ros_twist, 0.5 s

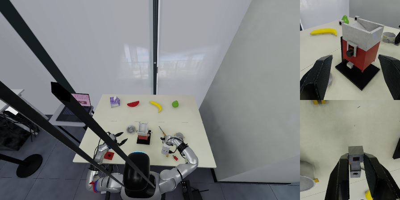R 284 -160 79, 25 11 -96, 21 96 17, 18. L 290 154 190, 63 -77 -11, -78 -63 1, 60. Camera -76 -66 1005, 67 3 -74, 1 -100 -3

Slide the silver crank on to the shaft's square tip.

right_twist: {linear: {x: 0.053, y: 0.054, z: 0.054}, angular: {x: 0.88, y: 0.49, z: -0.55}}
right_gripper: {position: 0.000}
left_twist: {linear: {x: 0.000, y: 0.000, z: 0.000}, angular: {x: 0.00, y: 0.00, z: 0.00}}
left_gripper: {position: 0.060}
